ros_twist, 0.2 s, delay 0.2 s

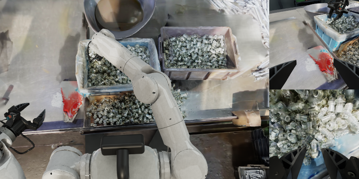R 597 80 132, 37 -2 -93, 63 74 24, 34. L 258 406 229, 75 -32 -58, -40 -91 -2, 90. Camera 17 -37 1169, 32 -1 -95, -4 -100 -1

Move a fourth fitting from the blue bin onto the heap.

right_twist: {linear: {x: 0.000, y: 0.000, z: 0.000}, angular: {x: 0.00, y: 0.01, z: 0.03}}
right_gripper: {position: 0.000}
left_twist: {linear: {x: 0.000, y: 0.000, z: 0.000}, angular: {x: 0.00, y: 0.00, z: 0.00}}
left_gripper: {position: 0.090}
